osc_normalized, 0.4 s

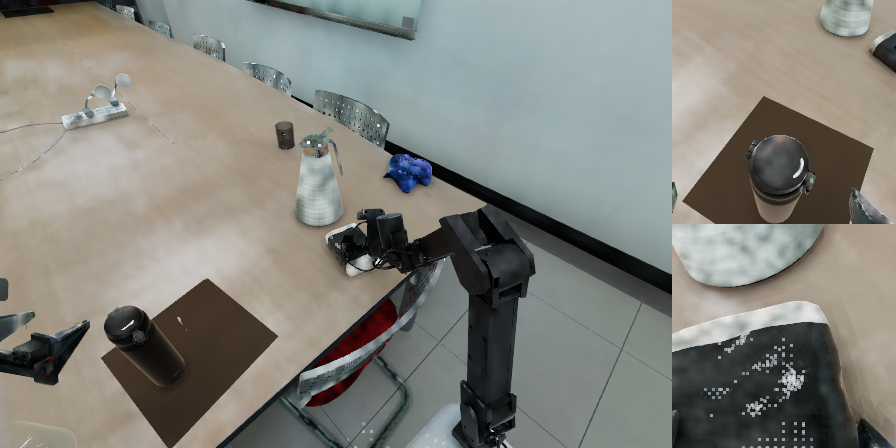R 489 -436 36, 82 -9 -56, -29 -91 -29, 87. L 448 166 311, 57 -65 -51, -75 -67 2, 86. Camera 43 -5 696, 57 -45 -69, -62 -78 0

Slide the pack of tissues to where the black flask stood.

[0.055, 0.541, 0.002, 0.000, 0.000, 0.000, -1.00, 0.000, 0.000, 0.000, 0.000, 0.000, 0.000, -1.00]
